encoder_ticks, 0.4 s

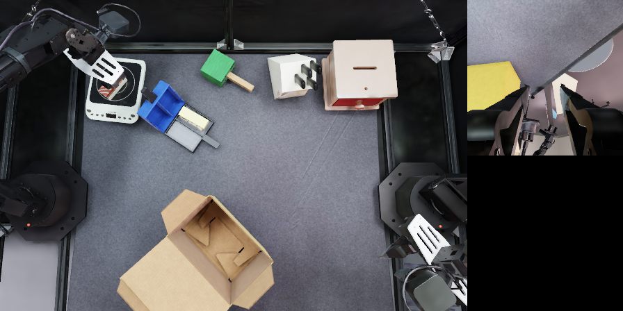R joints 41 -52 44 -5 69 6, -120 -305 230, -28 38 -88, -81 -58 0, 34. L joints 60 2 21 0 67 6, 301 310 101, -1 0 -100, 58 82 -1, 48. Camera -3 -1 857, 14 0 -99, 0 -100 0
2518,1456,2545,1987,2829,2113,34,2729,2068,2287,2045,2811,2119,48

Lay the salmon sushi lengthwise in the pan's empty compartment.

2518,1456,2545,1987,2829,2113,34,2734,2073,2295,2045,2798,2114,49
